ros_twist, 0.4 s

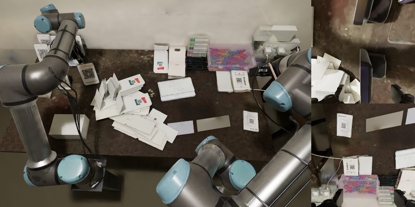R 368 -421 423, 48 -3 -88, 1 100 -2, 87. L 643 485 158, -33 -33 -88, 88 23 -42, 80. Camera -107 -8 1055, 46 3 -89, 4 -100 -1

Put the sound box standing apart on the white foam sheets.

right_twist: {linear: {x: 0.000, y: 0.000, z: 0.000}, angular: {x: 0.00, y: 0.00, z: 0.00}}
right_gripper: {position: 0.087}
left_twist: {linear: {x: -0.012, y: -0.015, z: -0.043}, angular: {x: 0.00, y: 0.00, z: 0.00}}
left_gripper: {position: 0.047}
